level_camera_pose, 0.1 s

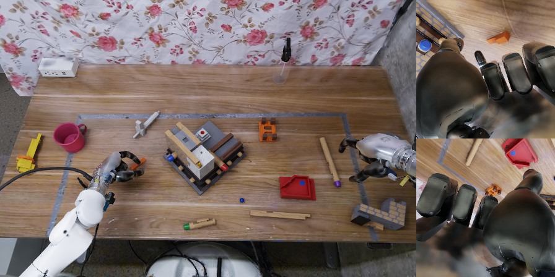R 378 771 350, -26 97 -2, 9 0 -100, 70, tips -6 -132 242, -7 -217 242, 9 -150 145, 31 -152 139, 49 -153 126. L -226 970 437, 69 68 25, -56 28 78, 26, tips -32 154 225, -32 191 223, -17 159 128, 3 163 122, 21 171 111. Camera 1041, 0 87 49, 100 0 0
R595693338474597498509500400070t500500500i500500500m500500500r500500500l500500500 L443743359569568525444528578026t500500500i500500500m500500500r500500500l500500500

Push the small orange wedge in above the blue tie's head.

R595693338474597498508500400071t500499500 L439743361556577531436516575026
